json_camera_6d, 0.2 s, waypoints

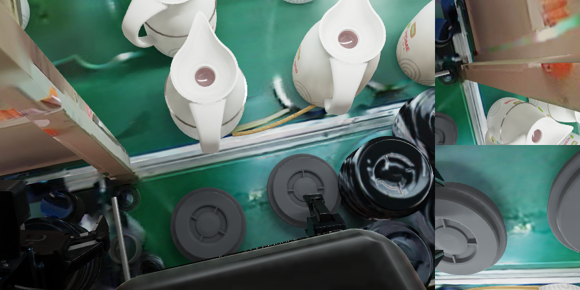R 181 134 869, -7 -30 95, -10 -95 -31, 66. L -211 100 631, 6 -39 92, 100 3 -5, 107. Camera 938, 0 -24 -97
{"right": {"position": [0.181, 0.134, 0.869], "rotation": [-0.993, 0.113, -0.032, -0.098, -0.947, -0.307], "gripper": 0.066}, "left": {"position": [-0.211, 0.100, 0.631], "rotation": [0.008, -0.921, -0.389, 0.998, 0.030, -0.050], "gripper": 0.107}}

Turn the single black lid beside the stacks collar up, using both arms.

{"right": {"position": [0.182, 0.137, 0.883], "rotation": [-0.994, 0.107, -0.021, -0.095, -0.947, -0.307], "gripper": 0.064}, "left": {"position": [-0.202, 0.104, 0.636], "rotation": [0.029, -0.913, -0.408, 0.996, 0.063, -0.071], "gripper": 0.102}}
